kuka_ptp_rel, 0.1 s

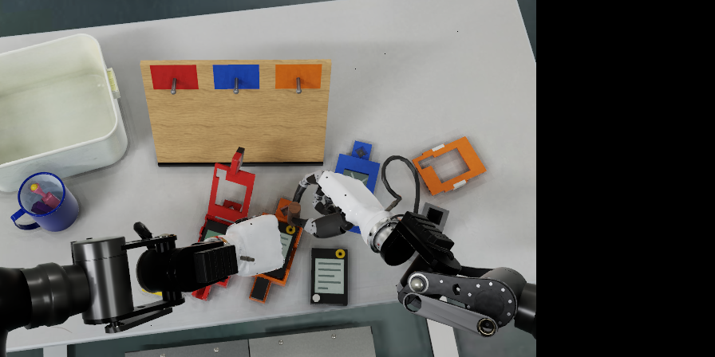R joints 52 -38 10 101 -54 -22 -25, 411 -65 111, 2 93 -36, 100 -3 -1, 17, tips -63 125 174, -72 164 191, -67 123 143, -86 121 132, -107 126 124. L joints -81 12 11 -88 119 -20 0, 352 15 44, -6 21 -98, 24 -95 -22, 24, tips 30 114 191, 33 175 200, 40 128 150, 61 130 141, 81 136 135. Camera 92 -1 1117, 35 -3 -94, -8 -100 0

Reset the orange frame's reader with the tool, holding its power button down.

R: PTP_REL {A1 -0.38, A2 0.19, A3 -0.18, A4 -0.20, A5 -0.24, A6 -0.27, A7 0.37}
R: GRIP(0.0)
L: PTP_REL {A1 0.25, A2 -0.44, A3 0.23, A4 0.55, A5 0.24, A6 0.24, A7 0.27}
L: GRIP(21.8)
